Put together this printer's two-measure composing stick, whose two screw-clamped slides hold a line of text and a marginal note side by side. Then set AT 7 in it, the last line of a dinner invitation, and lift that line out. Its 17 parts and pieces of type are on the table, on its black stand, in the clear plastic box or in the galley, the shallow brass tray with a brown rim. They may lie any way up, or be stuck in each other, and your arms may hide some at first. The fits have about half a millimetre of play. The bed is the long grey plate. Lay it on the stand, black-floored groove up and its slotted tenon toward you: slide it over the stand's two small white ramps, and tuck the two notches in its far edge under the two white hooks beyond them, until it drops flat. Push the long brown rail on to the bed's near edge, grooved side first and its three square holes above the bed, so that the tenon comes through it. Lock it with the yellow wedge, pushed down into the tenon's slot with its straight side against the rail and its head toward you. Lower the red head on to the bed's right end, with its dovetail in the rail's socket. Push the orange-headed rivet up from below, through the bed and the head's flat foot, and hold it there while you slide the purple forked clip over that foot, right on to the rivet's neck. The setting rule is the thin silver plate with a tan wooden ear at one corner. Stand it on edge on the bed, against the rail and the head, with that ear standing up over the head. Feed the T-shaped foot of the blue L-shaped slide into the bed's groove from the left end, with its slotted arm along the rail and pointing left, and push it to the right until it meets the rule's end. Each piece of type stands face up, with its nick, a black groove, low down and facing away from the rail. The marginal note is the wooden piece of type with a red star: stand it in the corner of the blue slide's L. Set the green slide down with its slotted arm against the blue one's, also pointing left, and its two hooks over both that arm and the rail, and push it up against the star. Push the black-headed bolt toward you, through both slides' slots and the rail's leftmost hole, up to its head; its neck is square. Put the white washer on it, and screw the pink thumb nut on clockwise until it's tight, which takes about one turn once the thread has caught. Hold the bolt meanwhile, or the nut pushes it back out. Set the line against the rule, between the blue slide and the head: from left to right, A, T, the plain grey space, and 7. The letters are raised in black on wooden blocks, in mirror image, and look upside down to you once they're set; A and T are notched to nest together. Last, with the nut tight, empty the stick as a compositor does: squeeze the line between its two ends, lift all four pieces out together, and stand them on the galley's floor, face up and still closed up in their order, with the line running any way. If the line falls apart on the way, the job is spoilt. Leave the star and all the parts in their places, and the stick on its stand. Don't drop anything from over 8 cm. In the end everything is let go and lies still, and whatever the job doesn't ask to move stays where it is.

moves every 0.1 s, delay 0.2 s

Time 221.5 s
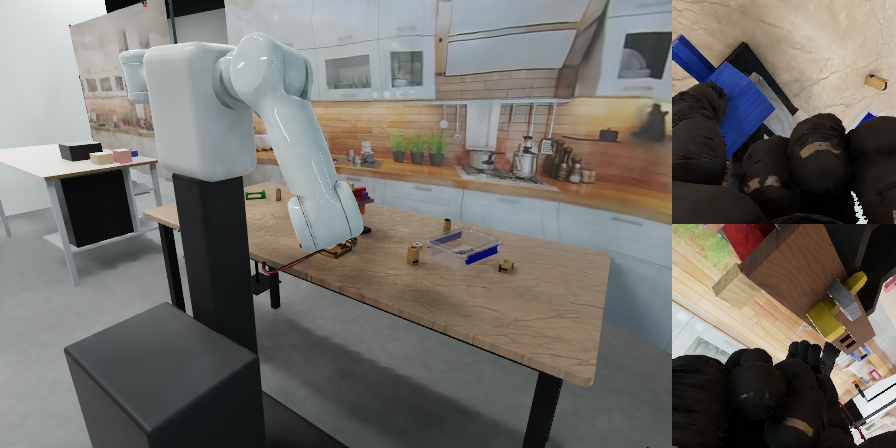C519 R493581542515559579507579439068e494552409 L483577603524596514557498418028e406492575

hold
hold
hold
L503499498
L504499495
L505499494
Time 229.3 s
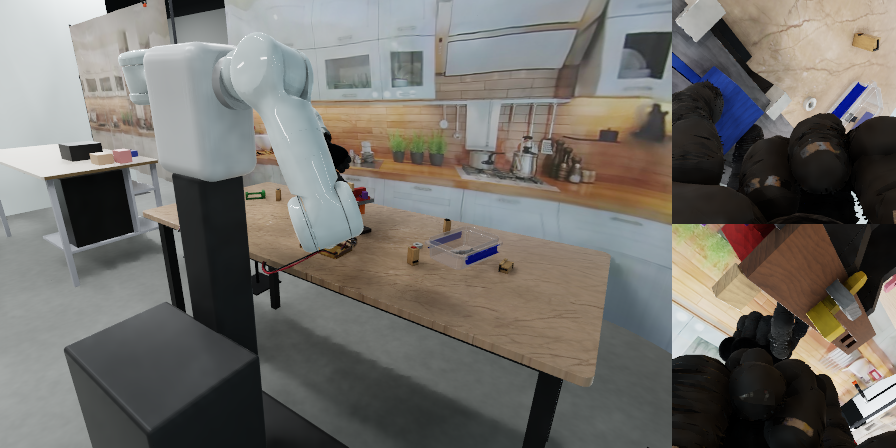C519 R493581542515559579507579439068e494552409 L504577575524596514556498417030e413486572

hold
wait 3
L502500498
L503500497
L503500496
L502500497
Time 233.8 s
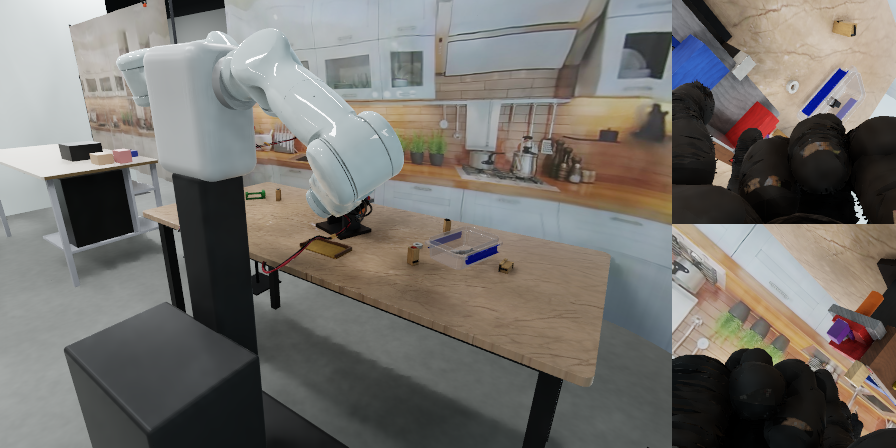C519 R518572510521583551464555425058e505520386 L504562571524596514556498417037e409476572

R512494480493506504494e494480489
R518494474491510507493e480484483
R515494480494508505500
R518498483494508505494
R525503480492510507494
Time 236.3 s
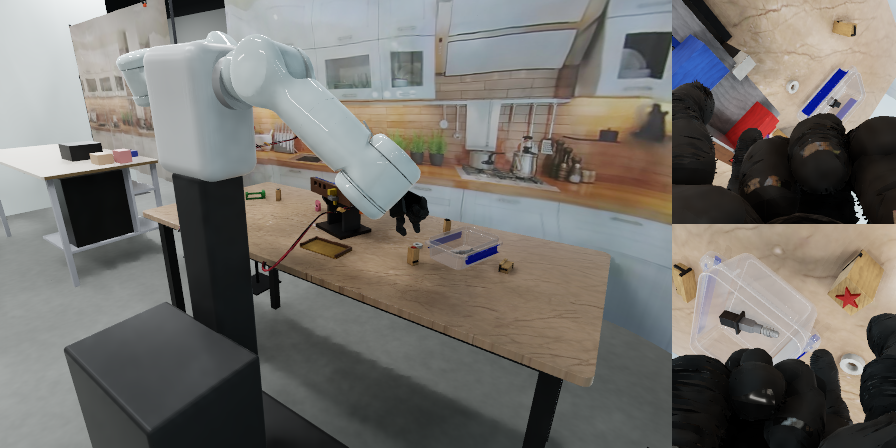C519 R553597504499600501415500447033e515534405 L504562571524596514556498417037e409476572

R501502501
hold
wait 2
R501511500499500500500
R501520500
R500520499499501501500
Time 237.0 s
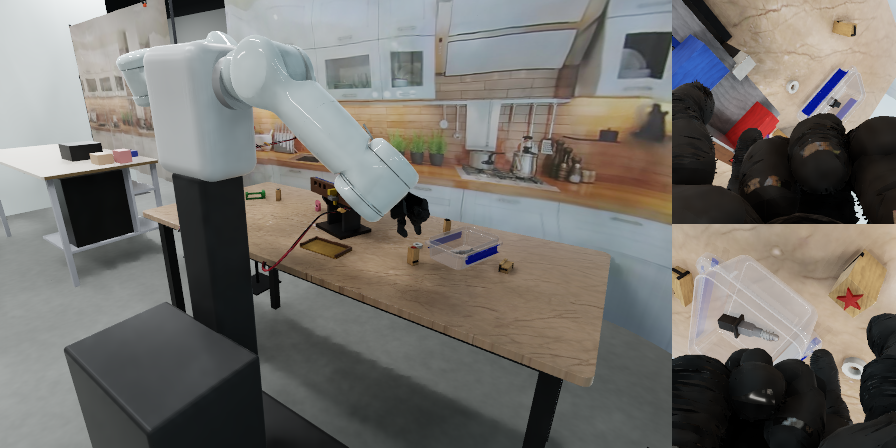C519 R554599505500600500415500448033e515536406 L504562571524596514556498417037e409476572

R500516499
R501513499
R500512499
R500508499
R499507499
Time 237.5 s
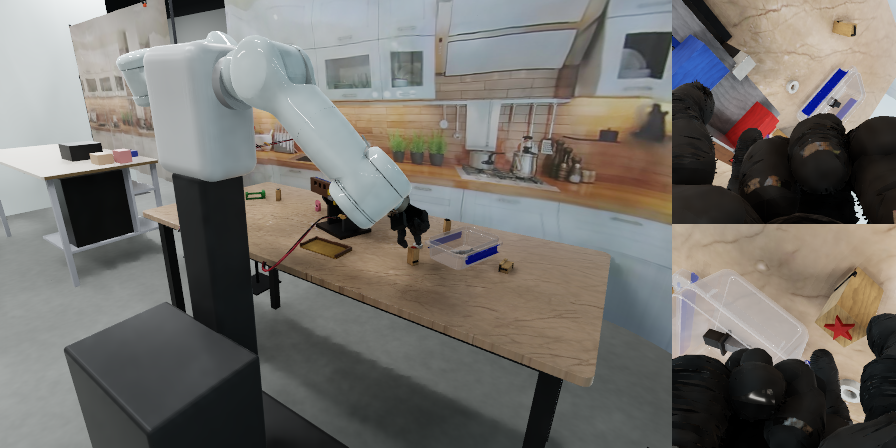C519 R554607504499600500414499448033e513539408 L504562571524596514556498417037e409476572

R500507500
R499508500
R500507500
R500506500
R500504500499501500493
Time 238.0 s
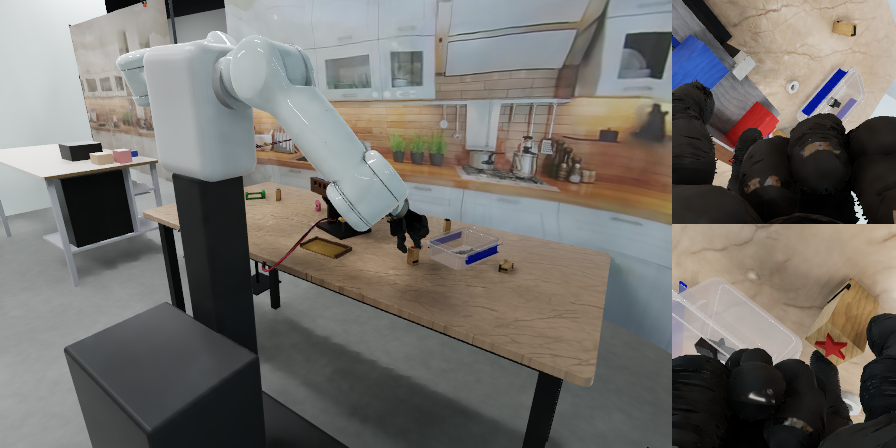C519 R554610504499600500414499448033e512541409 L504562571524596514556498417037e409476572

R500502500499501500493
hold
hold
hold
hold
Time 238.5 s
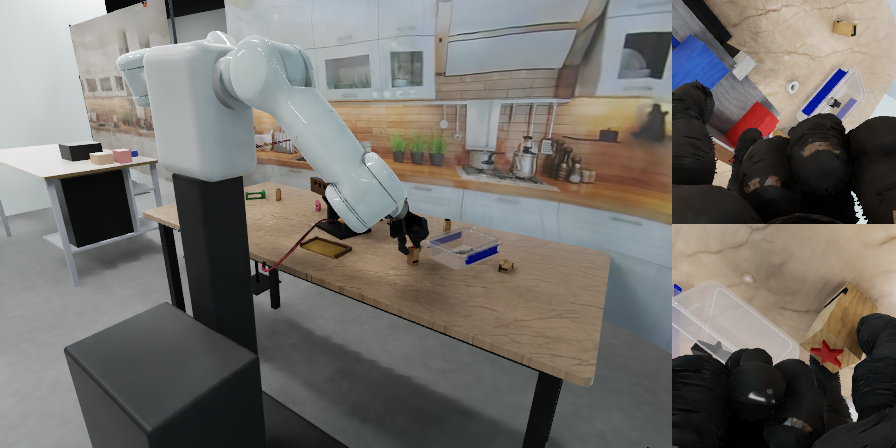C519 R554611504499600499414498449026e511542409 L504562571524596514556498417037e409476572

R500500499500500500493
R500500499500500500493
hold
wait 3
R500500500500500500484
R500500500500500500484
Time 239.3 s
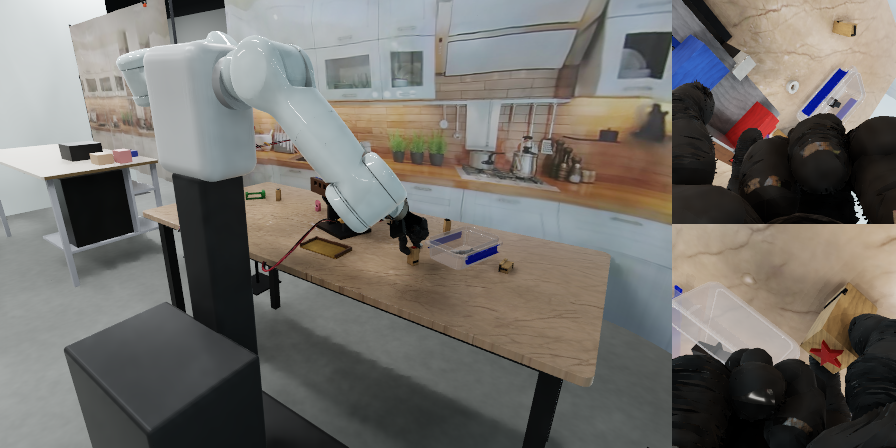C519 R554611504499600499414498449020e511542409 L504562571524596514556498417037e409476572

R500500500500500500485
R500500500500500500485
R500500500500500500485
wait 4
R500491500
R500482500
R501477501
R501477501
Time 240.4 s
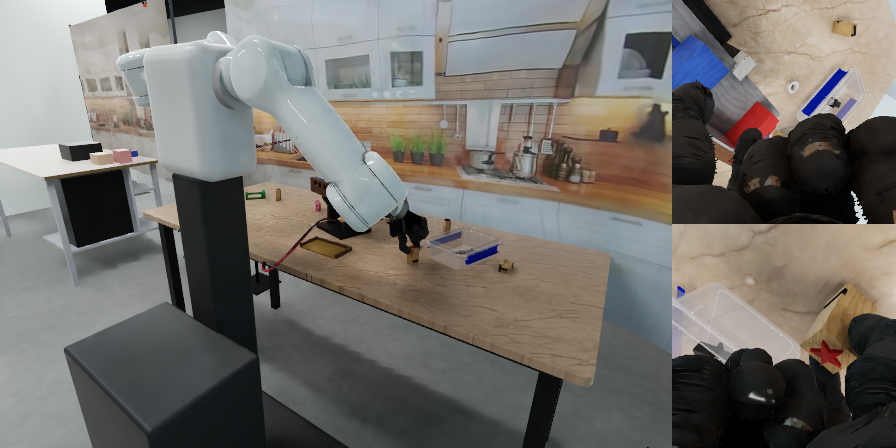C519 R554608504498600498414498449020e512541409 L504562571524596514556498417037e409476572

R500486501
R500495501
R500500500
hold
hold
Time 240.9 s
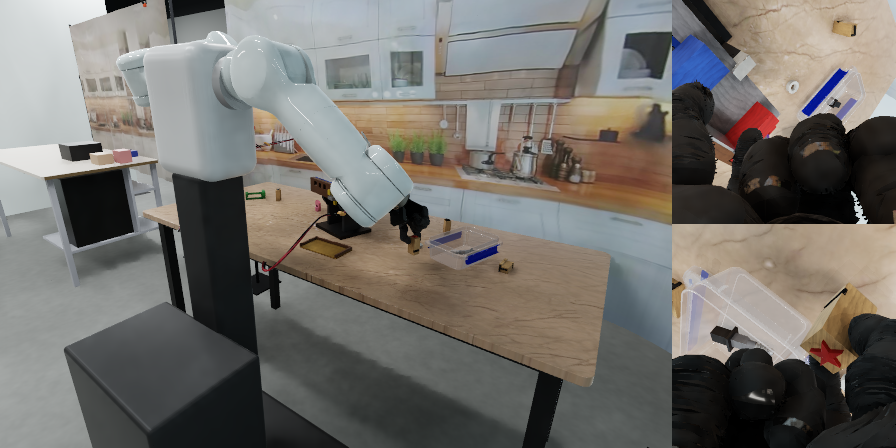C519 R553602504498600499415498448020e515536406 L504562572525596515558498418037e406475573

R500484501500496500490 L492502497501496497500
R500469501500493500490 L485504494502491495500
R503466501501493499490 L483503491500491495500
R502467500500493499490 L486502491500492496500
R501465499500491499490 L487502493501492496500
R502462500500490499490 L488502492502492495500
R502473499500493499490 L491502494501494497500
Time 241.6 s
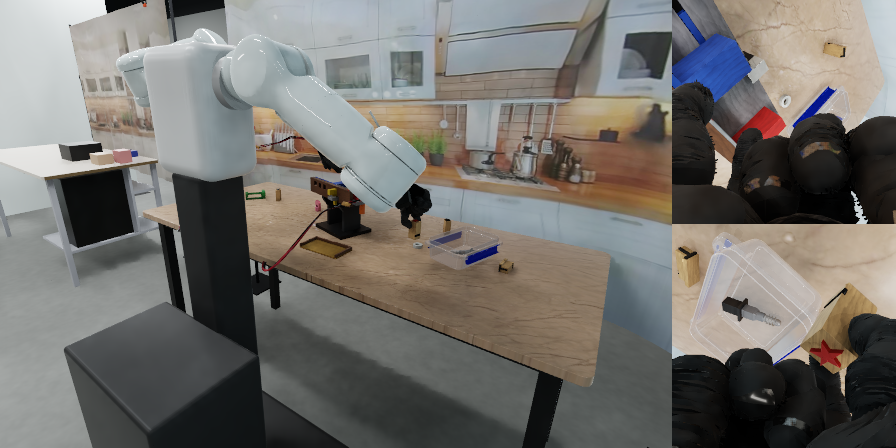C519 R553587504498600499422498438020e518528403 L498564569530593522569495428037e397474575

R502473501501493499490 L491502493500494497512
R499469500500490500490 L491501495501492495512
R502462501500488498490 L488503493501491496506
R502474500500492498490 L492502494501494497500
R496477506500492499490 L492502493501494497510
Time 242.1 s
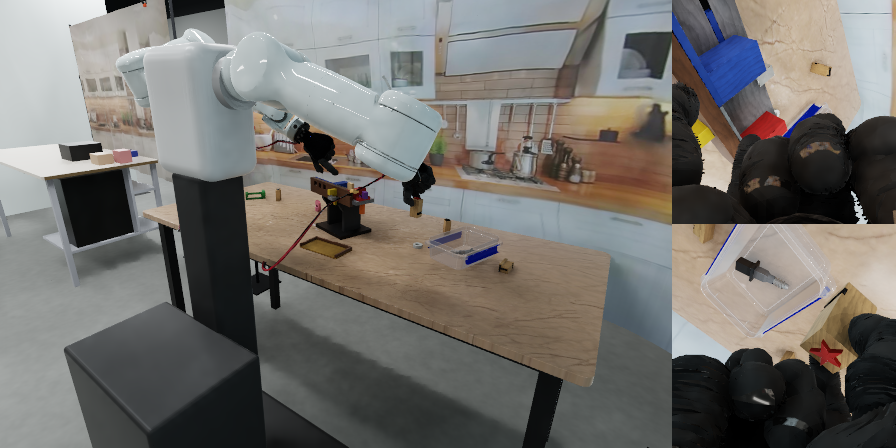C519 R553571504498600499434498425019e523515399 L493565568533590530579492439048e389474576

R489474512499489500490 L491502495502492496509
R491466516500487499490 L489503492501491495500e485510503
R496477511501492499490 L493503494500495497500e489509503
R492486516501492499490 L492503493500495497512
R482491524500488500490 L491502495502491495512
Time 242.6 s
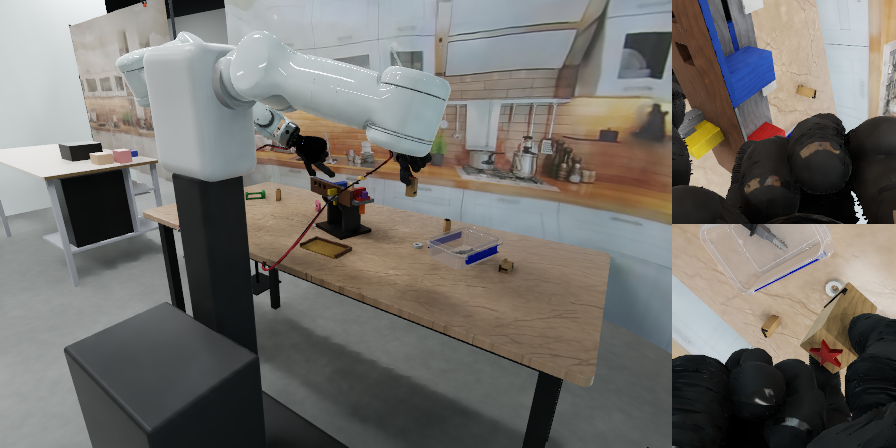C519 R550559509499600498447498415019e526509400 L489567566534587536585488449056e383476577

R485487526500487497490 L488505491501491495506
R480489534503487500490 L487505490501491496500
R479493534503487501490 L486505490501490496500
R479497531502487501490 L487505490501491495500
R479497531501487500490 L485507489501491495500
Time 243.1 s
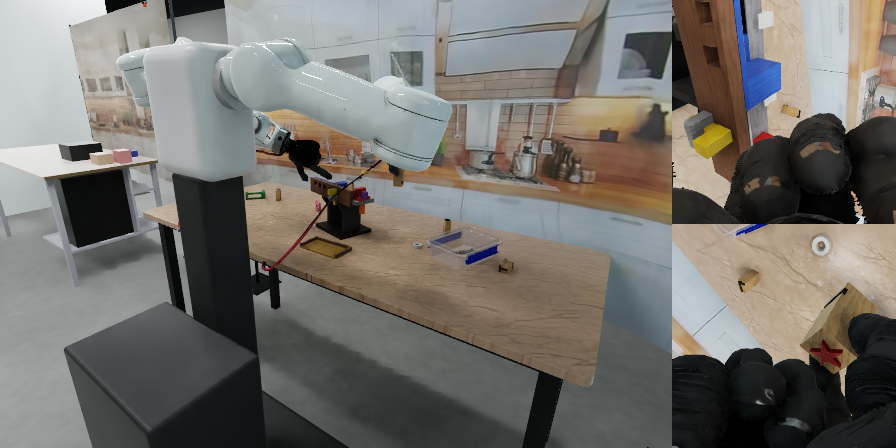C519 R540556522500600497468497405019e528517410 L484567564534582547592482465068e381480578

R478498531501487500490 L483507489501491496500
R478497531501487501490 L483508487500492497500
R479498530501487500490 L491505491499496498500
R479498531501487500490 L497504494e497507501
R477498531501486501490 Le496505501
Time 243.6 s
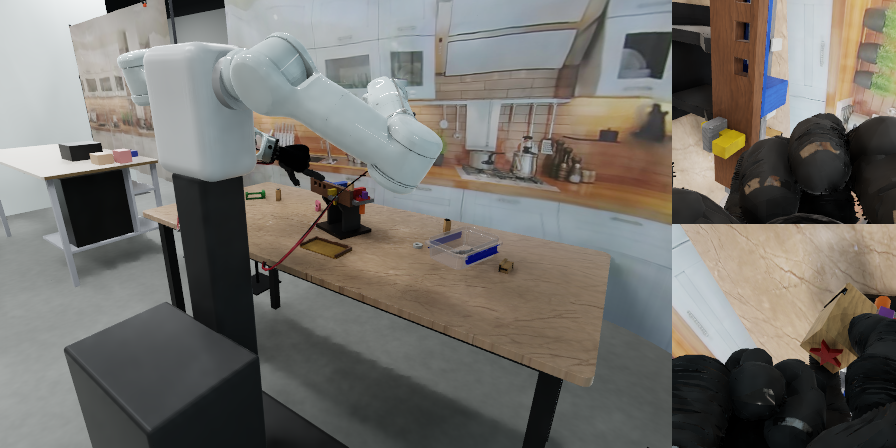C519 R528556537500600497494497400019e529530427 L477570561533578553594475478068e382485579

R478497531501487500490
R478498531500487500490
R477498531500487500490
R486498520501492500490
R485498520501492501490
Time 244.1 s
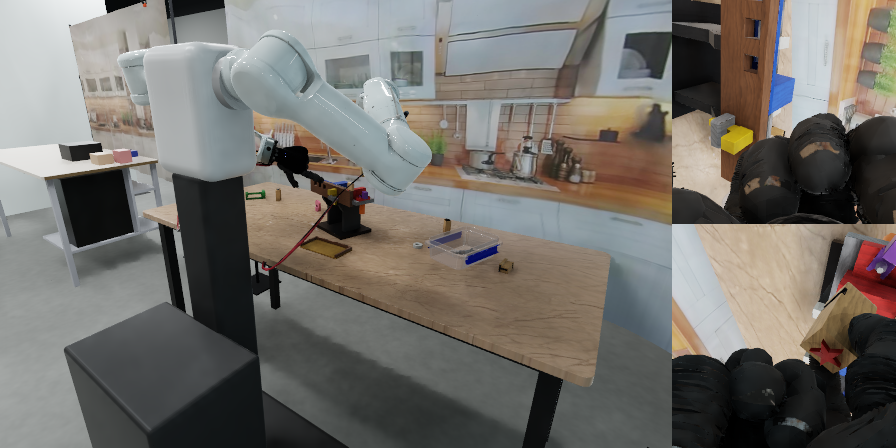C519 R517556552501600498517497402019e528533443 L477570560533578553594475478068e381486579

R481499526500490500490e502493528
R476498531500488500490e502490533
R485498521500491499490
R485499522500492500490
R481500527500491500490
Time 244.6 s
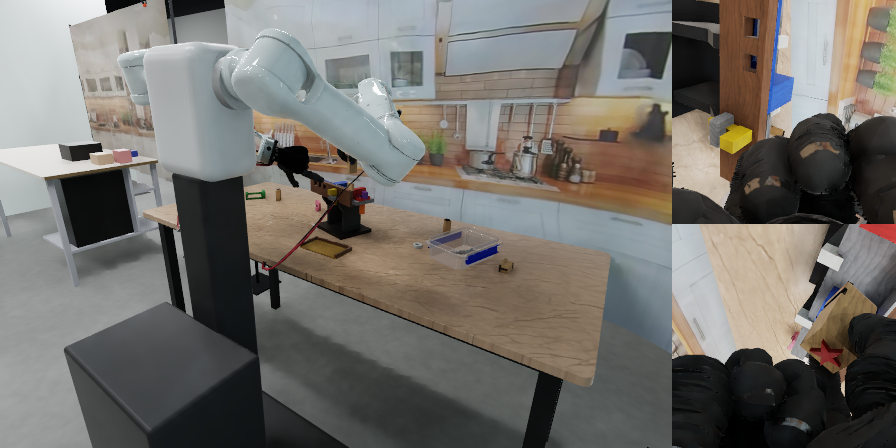C519 R509556562501600498532498405019e528532455 L477570560533578553594475478068e381486579

R476500530500490500490e498486532
R483499521500493500490e503482521
R488508519500493499490
R487514521500491500490
R483517518499491501490e496490519
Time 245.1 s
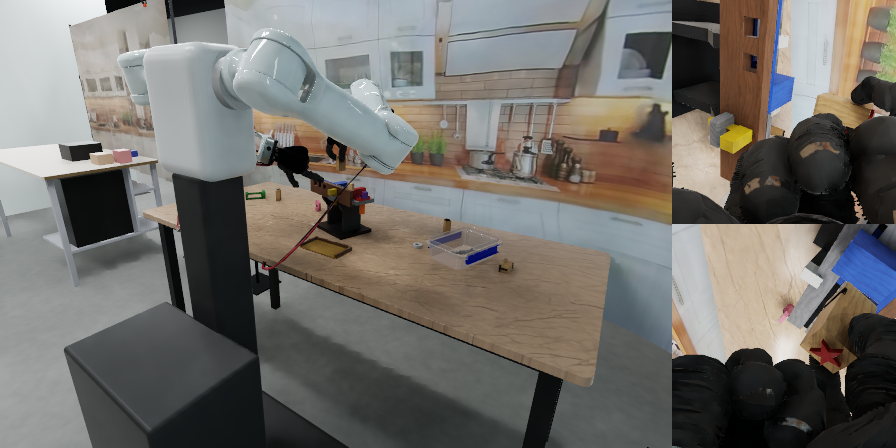C519 R501557574502600499546498411019e527528466 L477570560533578553594475478068e381486579

R490510512500495500490e503485512
R499511505
R501513502
R500514500500499500490
R498512500e506489500
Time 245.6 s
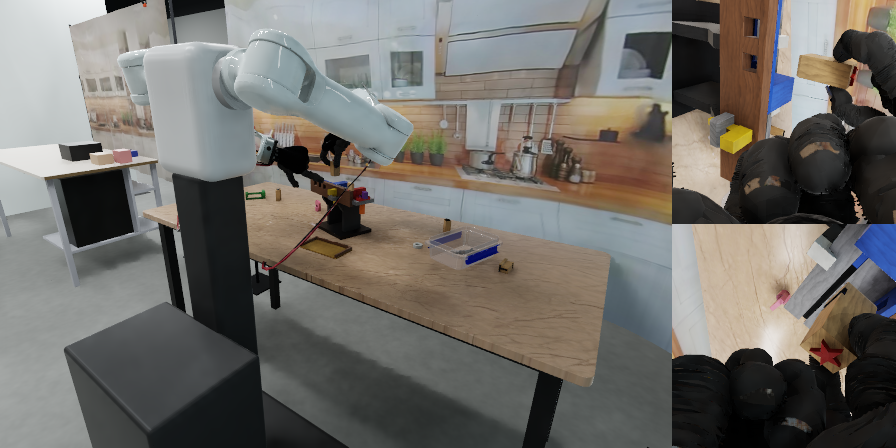C519 R497564579502600498553498415019e526524472 L477570560533578553594475478068e381486579

R498510500e507486501
R504508499499499498490
R503507500
R501507500
R499507500e503492502
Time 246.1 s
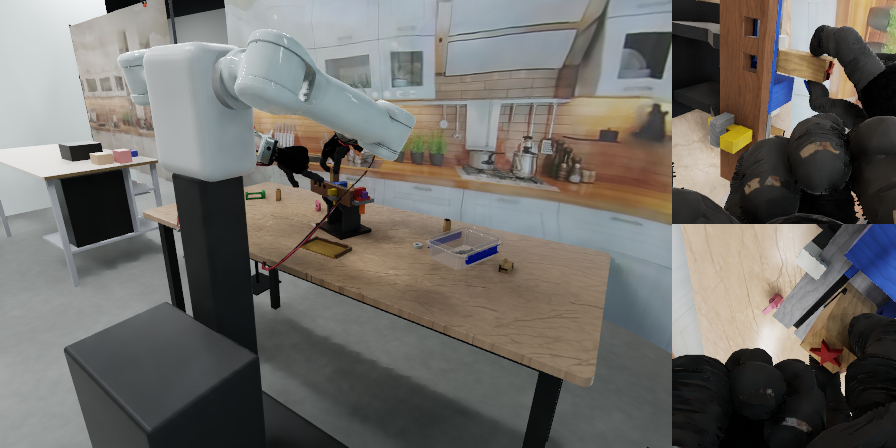C519 R497569579501600498554498416019e527522472 L477570560533578553594475478068e381486579

R498505500e503491502
R503501500
R502499501
hold
hold
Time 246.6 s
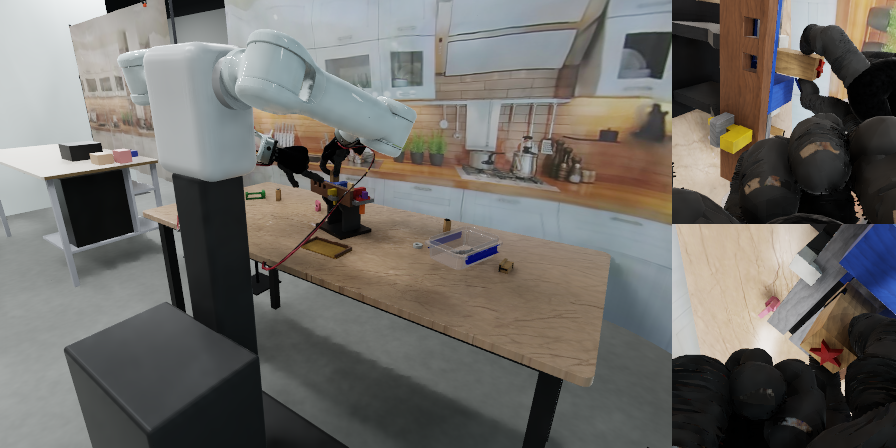C519 R496571578501600498555497416019e528520472 L477570560533578553594475478068e381486579

R501501499
R500503497
R499504495
R498506494e504494497
R499506494499499500490e504493498
R500504494
R499501496
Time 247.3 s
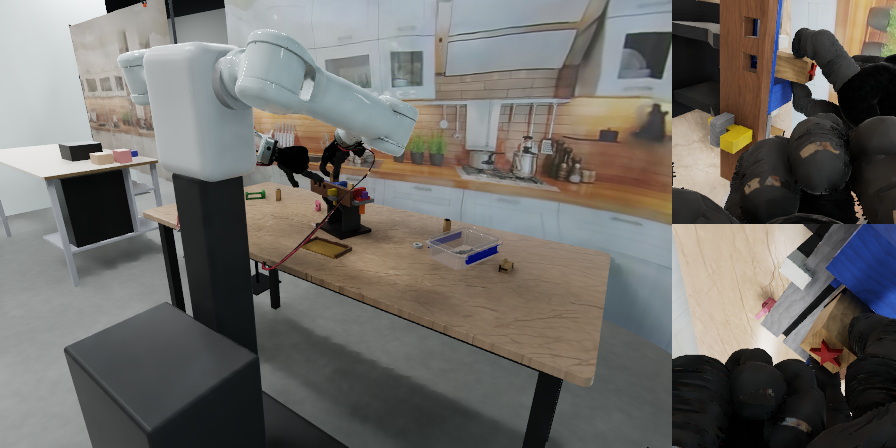C519 R496573576501600497555497416019e529520470 L477570560533578553594475478068e381486579

R498501497
R499502498
R499502498
R499502498e503494500
R499501499e502494500
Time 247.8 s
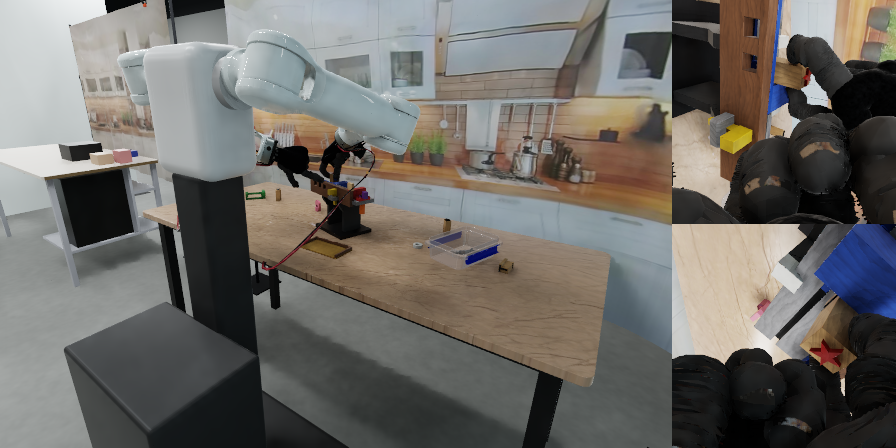C519 R496573575501600497555497417019e530519470 L477570560533578553594475478068e381486579

R500500499
hold
hold
hold
hold
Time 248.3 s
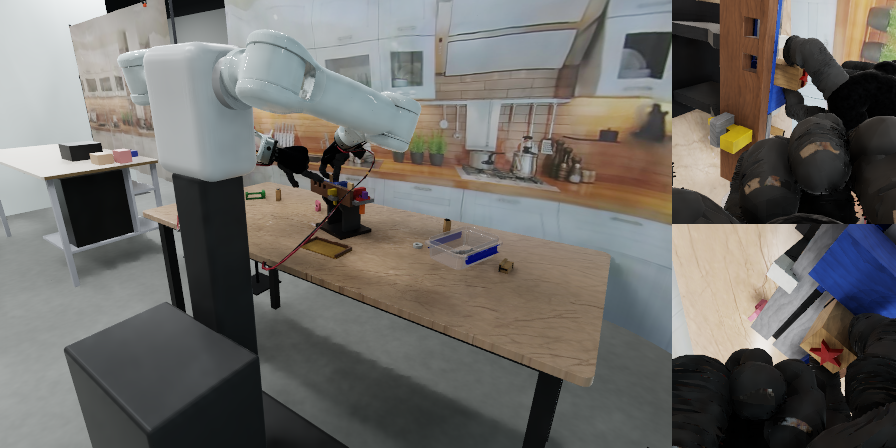C519 R496574575501600497555497417019e530518470 L477570560533578553594475478068e381486579

hold
R500501500500501499490
R500502500
R499503499
R499502500
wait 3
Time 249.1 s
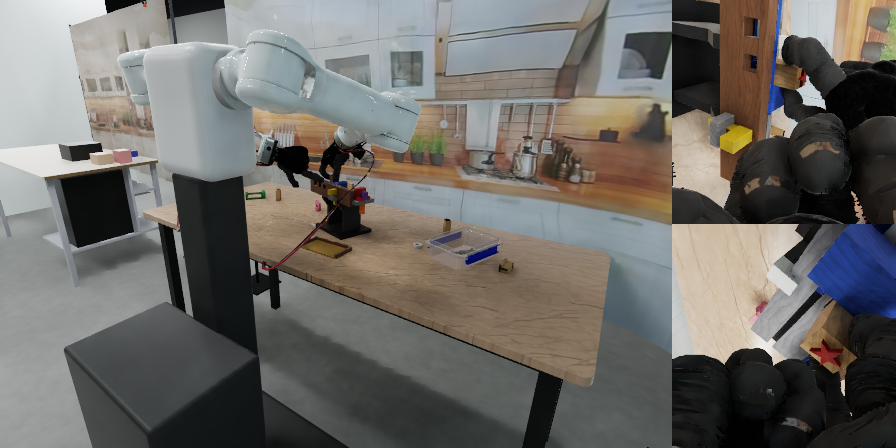C519 R496574575502600497554497416019e530518469 L477570560533578553594475478068e381486579

hold
R499501499
hold
R498501499
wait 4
R501499500500500500514
R501498501500500500509
R501498501500500500508
R502499500
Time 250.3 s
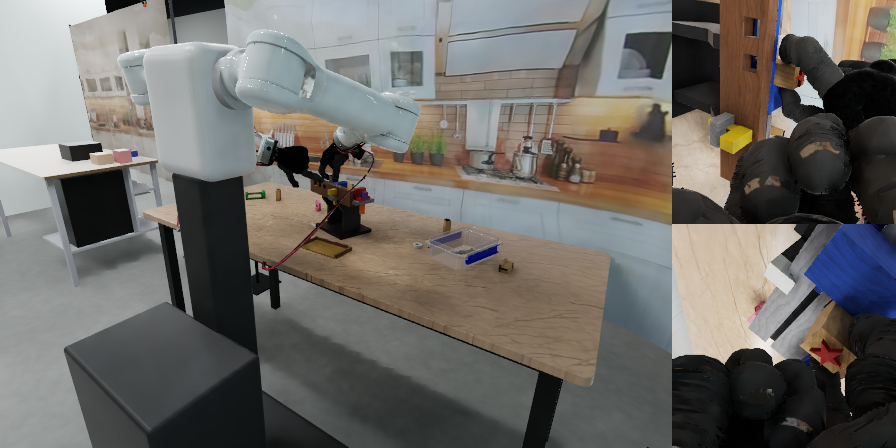C519 R495574575502600497554497416022e530518469 L477570560533578553594475478068e381486579

hold
hold
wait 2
R501498501500500500506
R502498501500500500506
R501495501
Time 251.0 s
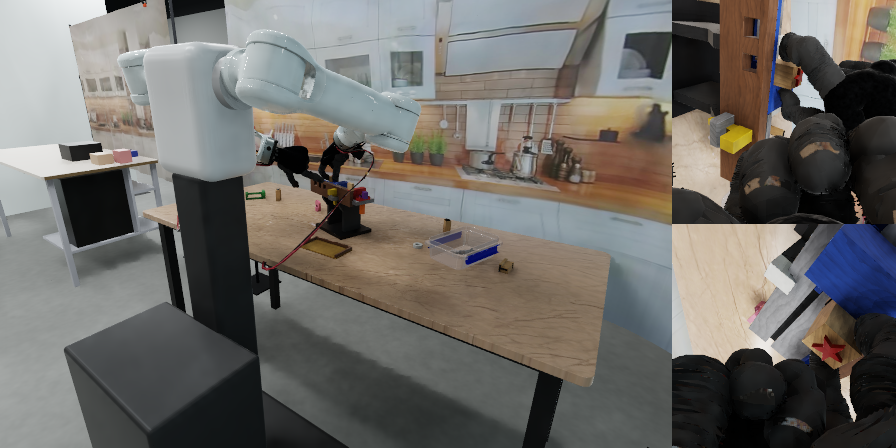C519 R496574575502600497554496416027e530518469 L477570560533578553594475478068e381486579

R500492501
R500486501e504488501
R499481500e505486501
R501474501
R500468500
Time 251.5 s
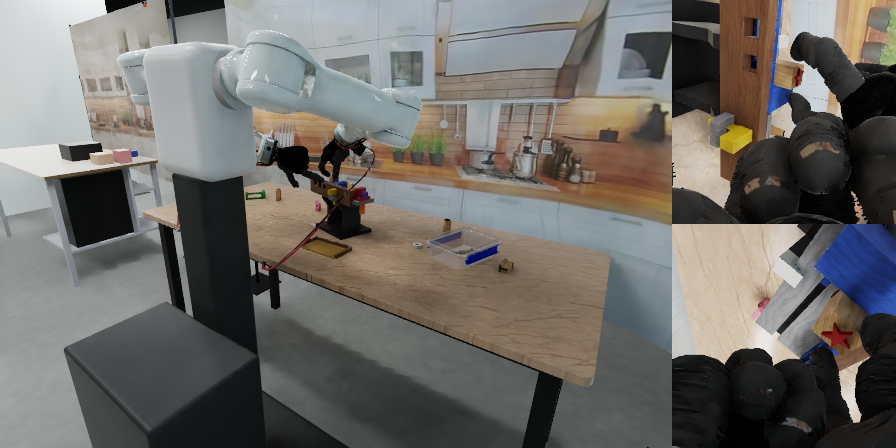C519 R496569575501600497554497416029e531515470 L477570560533578553594475478068e381486579

R500478501
R500492501
hold
hold
L491503512499496499500
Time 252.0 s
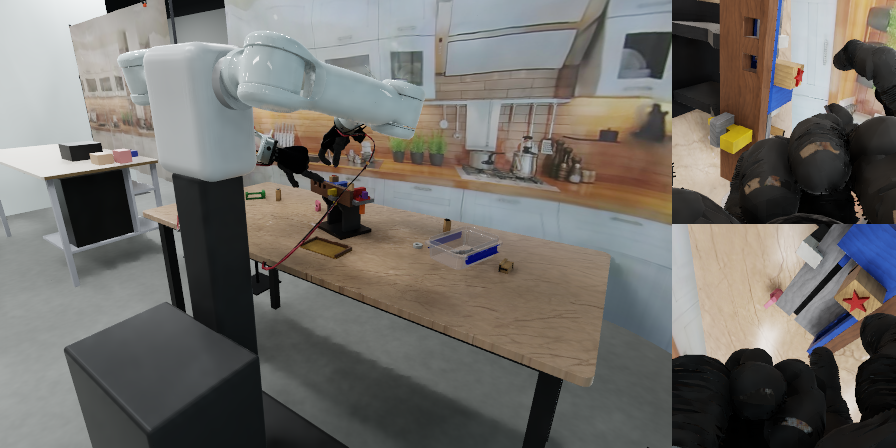C519 R496561575502600497554497416029e533511470 L477570560533578553594475478068e379487579

L482506523497492498500
L481508525496492498500
L481508525495491498500e470511497
L479508528495489497500e467514495
L477509530495488497500
L485506520496493498500
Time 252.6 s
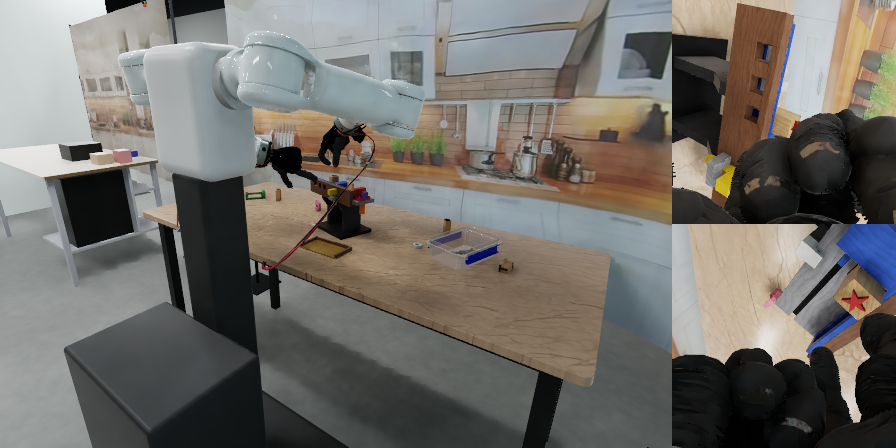C519 R496561575502600497554497416029e533511470 L468573572529580552595470493068e369489578

L485505519496492498500
L481507525495489497500
L480508526495488497500e475512492
L480507527494488497500e475514490
L478508528493487496500
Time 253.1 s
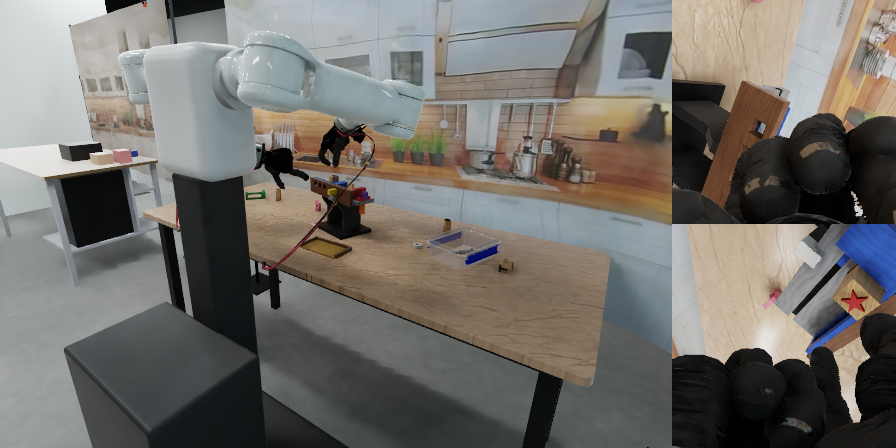C519 R496561575502600497554497416029e533511470 L459576584525583550593465512068e359493575

L482507524495488497500
L482507523495488497496
L481507526494487495500
L483505522495489497500e486508492
L483506522495489497500e487509492
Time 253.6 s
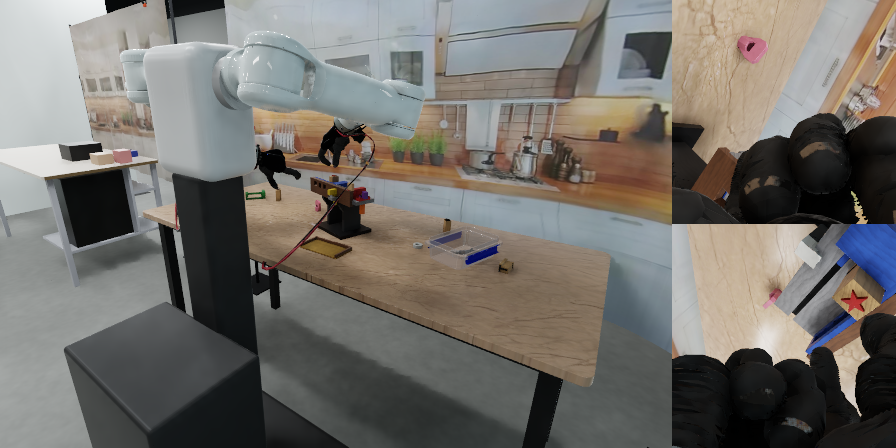C519 R496561575502600497554497416029e533511470 L449580597520587544585462537067e350497571

L480507526493486496500
L484506520495489497500
L485504520496490497492
L481507525494486496492
L485505521496489497500
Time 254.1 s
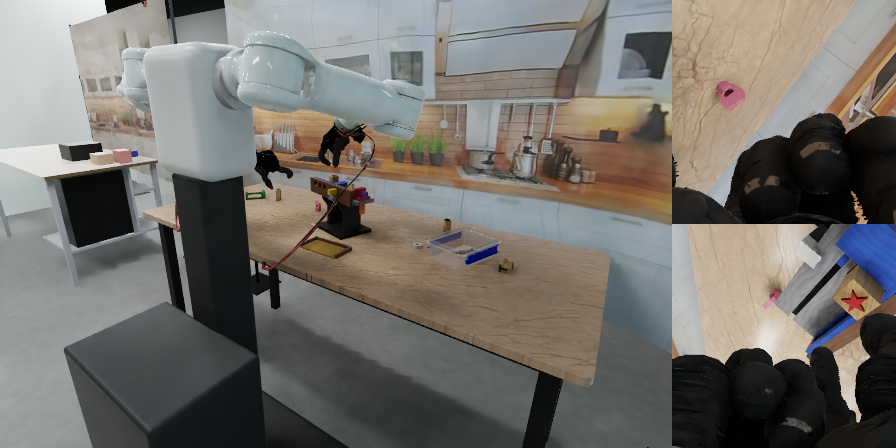C519 R496561575502600497554497416029e533511470 L441582607517591539573462556061e346500569

L486505520496490497500
L481507525493487496500e493507495
L484504521496490497500e494506495
L484506520495489497493
L481508524493486496493
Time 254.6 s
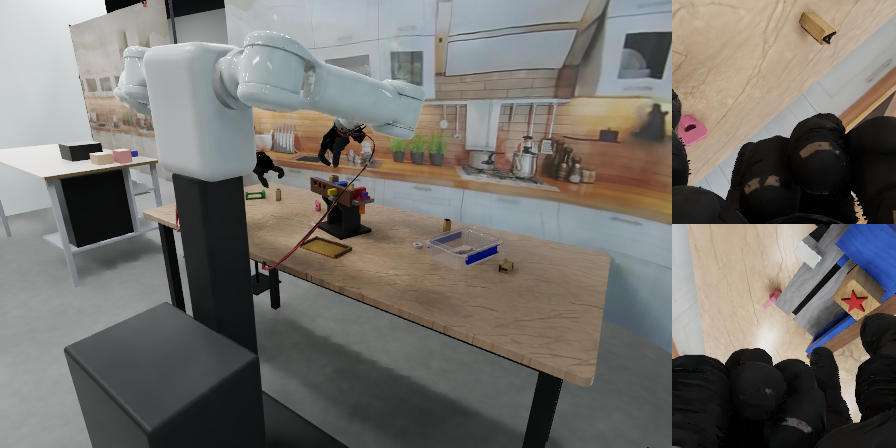C519 R496561575502600497554497416029e533511470 L433585618515593533557464574058e344502567

L486504520496490497500
L486504519496490497492
L481507524493487496492
L485505521496490497500
L486504521496490497500
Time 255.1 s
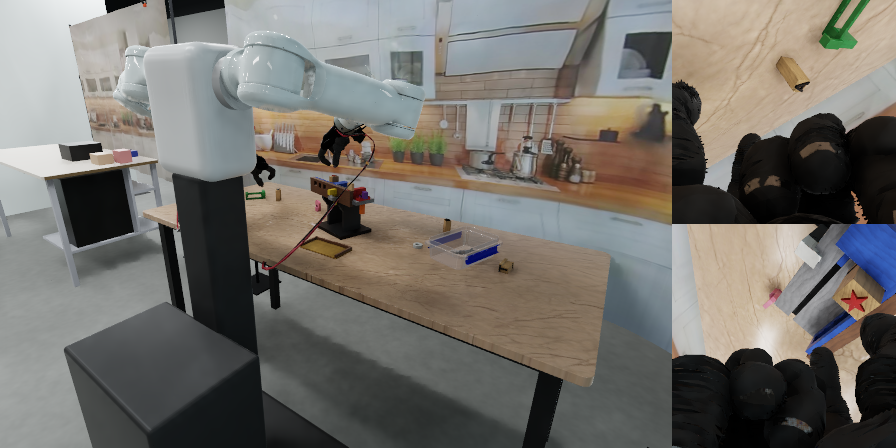C519 R496561575502600497554497416029e533511470 L424589629515596525536471589042e343503567

L483507524494488496500
L485504523496490497500
L485505522495490497500
L482507525494488496500
L483505524496489498500e503508500
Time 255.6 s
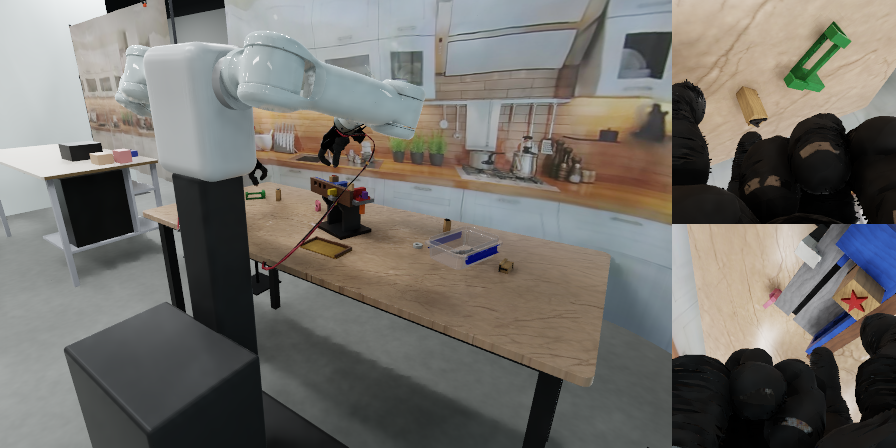C519 R496561575502600497554497416029e533511470 L416592640517597519517478596042e345504567

L483506523495490498500e504509501
L481509525494489496500
L479508526495489497500
L481507526495490497500
L482507526495490497500
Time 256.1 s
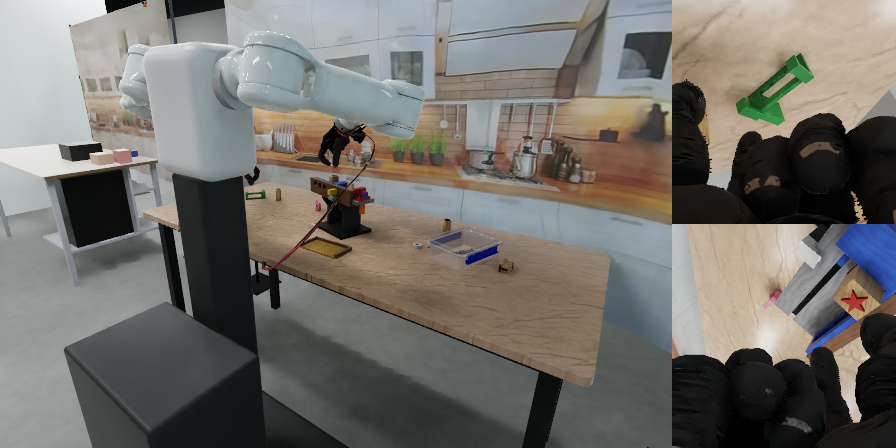C519 R496561575502600497554497416029e533511470 L406595653519597513497487599042e348507568

L483506524496491498500
L487505519497493498500
L489504516498494498500
L491503513498496499500
L493503510499497499500
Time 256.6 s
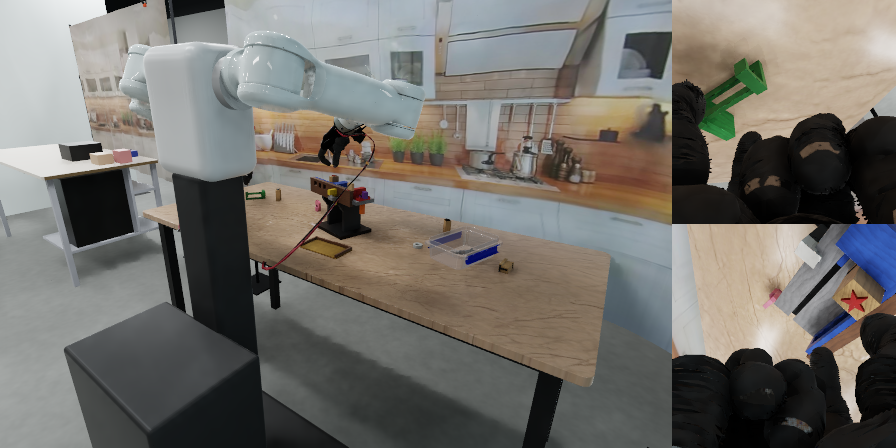C519 R496561575502600497554497416029e533511470 L397598664522597509481495598042e353509571

L495502508499497499500
L496502506
L497502506499498500500
L497502506
L498502505499498499500
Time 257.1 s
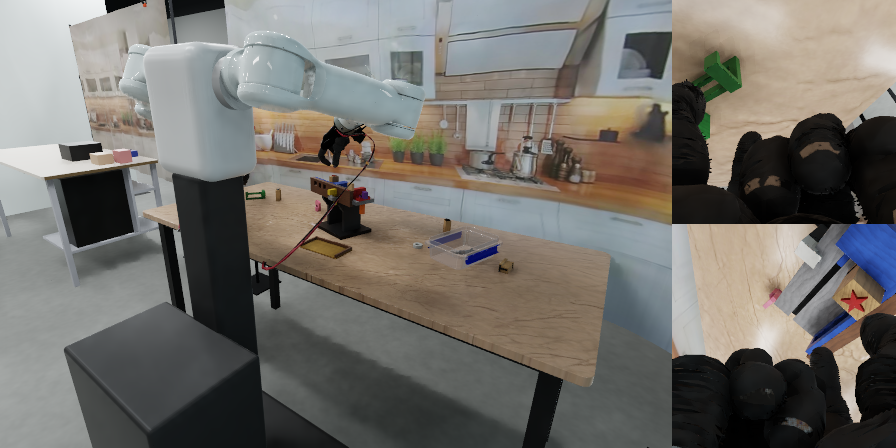C519 R496561575502600497554497416029e533511470 L394599668522597508477497597042e356511571

L497501504
L499501502
hold
hold
hold
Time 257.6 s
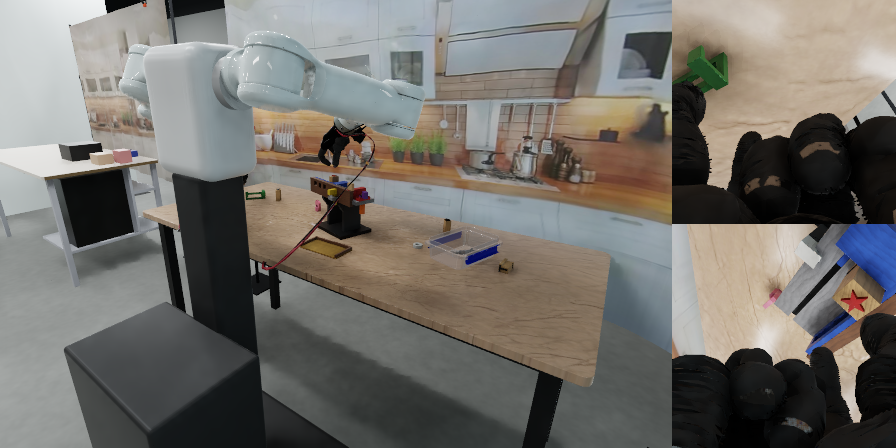C519 R496561575502600497554497416029e533511470 L393599669523597508476498597042e358512572

hold
L504511501
L506519501500500499500
L506519500
L504516500
L504513501
L503511500
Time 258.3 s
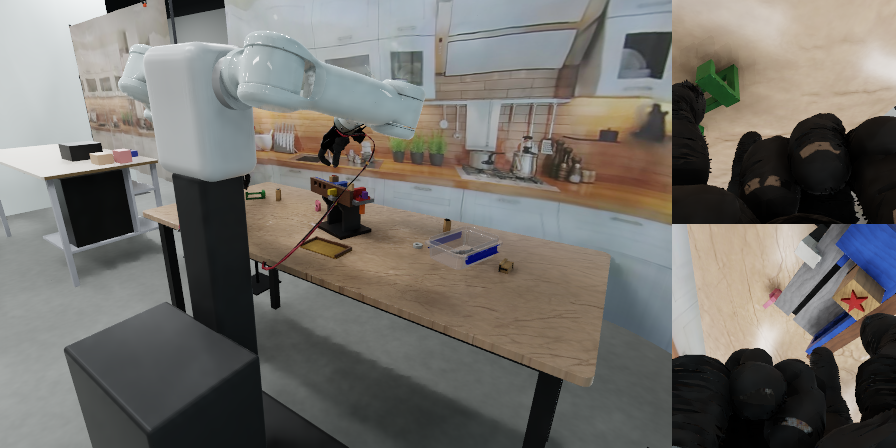C519 R496561575502600497554497416029e533511470 L396607670524597508476498597042e363516572

L502507500
L501506500
L502506501
L502507500
L502505500
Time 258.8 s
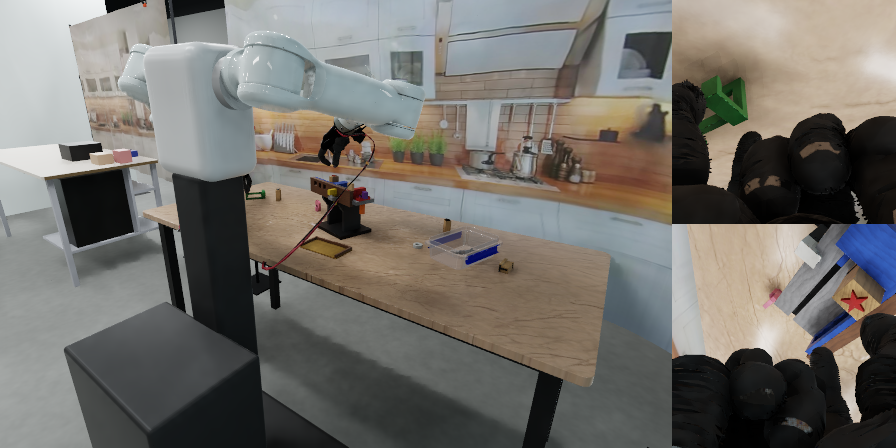C519 R496561575502600497554497416029e533511470 L396610670524597508476498597042e366519572

L501504500
L502505501
L501504500500500499493
L501501500500500499493
hold
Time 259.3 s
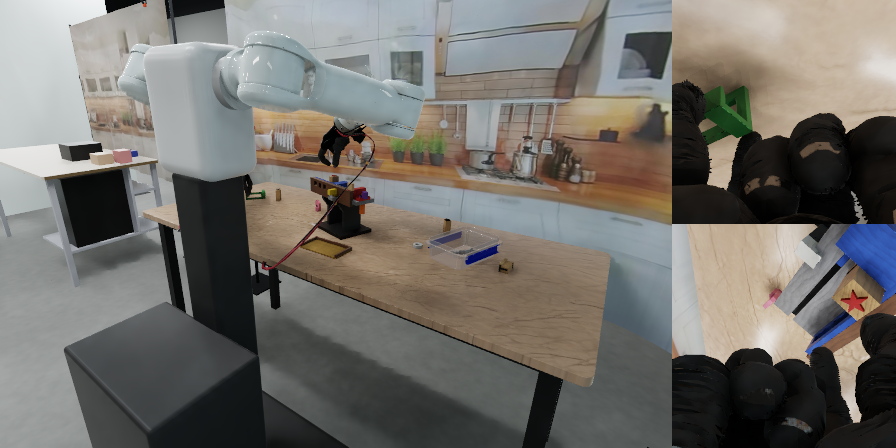C519 R496561575502600497554497416029e533511470 L398613670524597508476498597037e368521572

hold
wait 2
L499500500500500500493
L499500500500500500493
hold
hold
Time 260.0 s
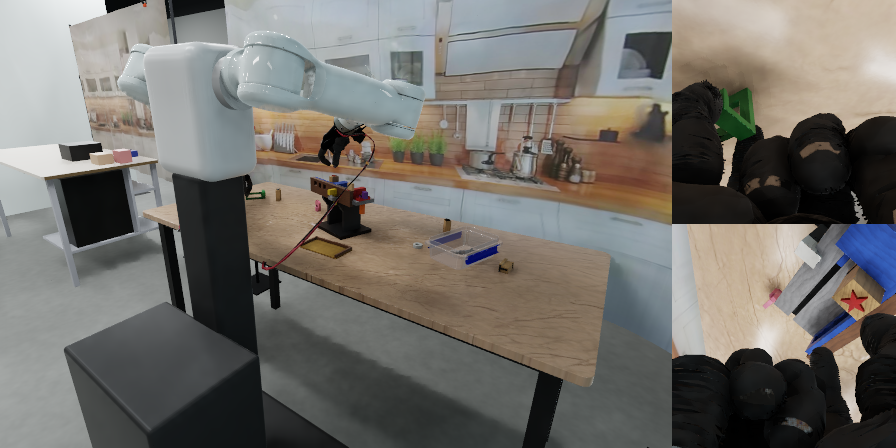C519 R496561575502600497554497416029e533511470 L397613670525597508476498597029e368521572

hold
hold
L500500500500500500475
L501500500500500500475
L500500500500500500476
L500500500500500500476
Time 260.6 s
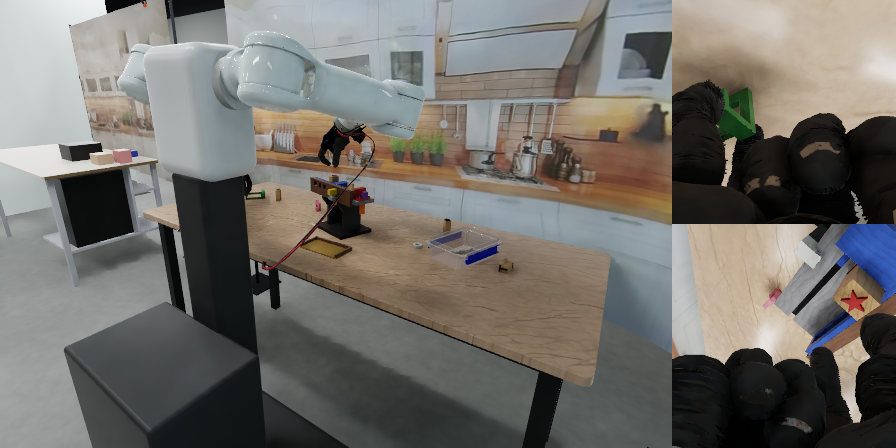C519 R496561575502600497554497416029e533511470 L397613670525597508476498597029e368520572

L500500500500500500476
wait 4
L500491500
L500482500
L500477501
L500478501
L500487501
L500495501
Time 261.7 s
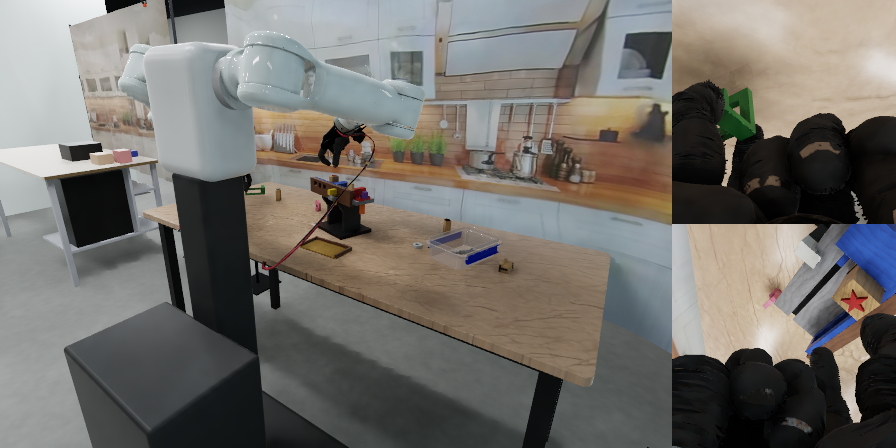C519 R496561575502600497554497416029e533511470 L397605670525597508476499597029e364517572

hold
hold
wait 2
R494503498504500499500 L510492491500503500490
R487506496509501498500 L519485482500506500490
R484508493508501498500 L521485482500506500490
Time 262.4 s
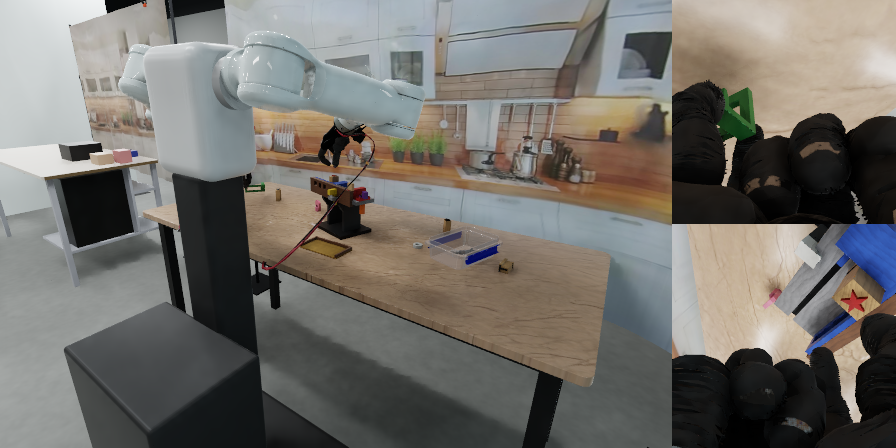C519 R496561575503600500554498416029e533512468 L398603669524597508477498597029e361514572

R486508492507500498520 L521485483500507500490
R488506494508500498520 L523483481500509499490
R487507494509500499509 L524481479500509499490
R490506495506500499500 L516487486500506500490
R491506494505501499520 L517487486500507500490
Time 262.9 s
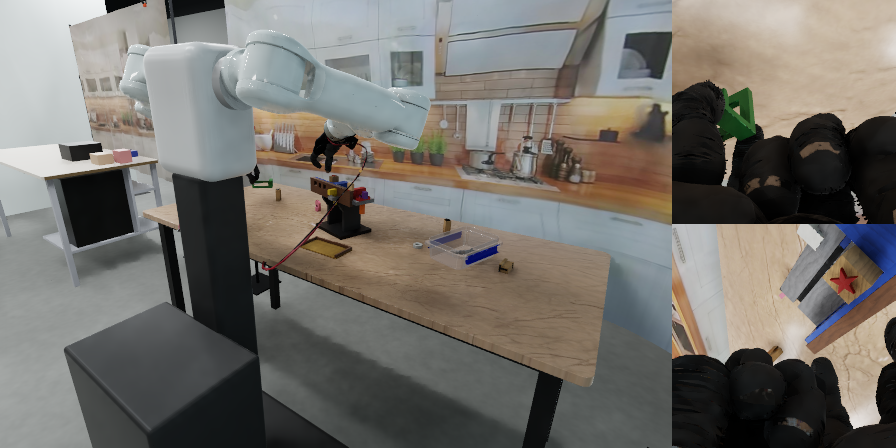C519 R489564573508598518553511416048e534517461 L411594658525597504492498600029e354508571

R490505496508501498520 L520485482500509500490
R487508494508500498509 L525482479500510499490
R490506495505500500500 L517487485500507499490
R490506495505500500500 L517487485500508499490
R489506495507501498500 L520485482500511500490
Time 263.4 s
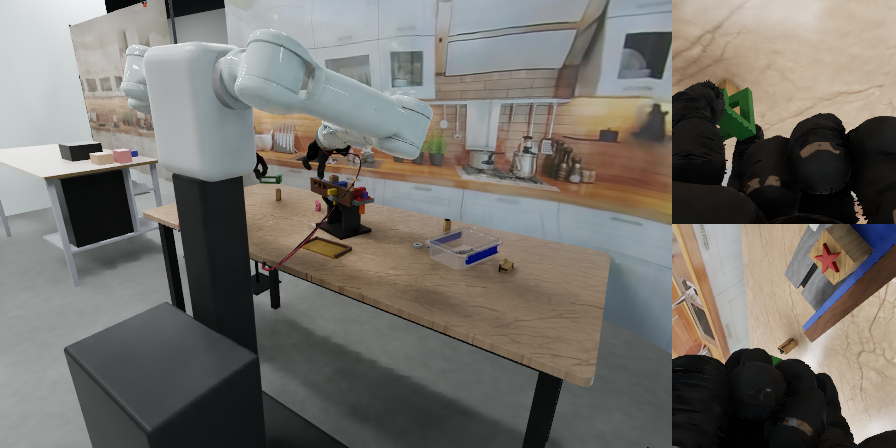C519 R485566571511595529552519417067e534520457 L419588650526597501505498600029e350505570

R484509493507500498500 L525482479500512500490
R488507494505500499500 L517487486500508500490
R494505496 L518487485500508499490
R499502499 L521486481500510500490e496501498
L526483478500512500490e497501498
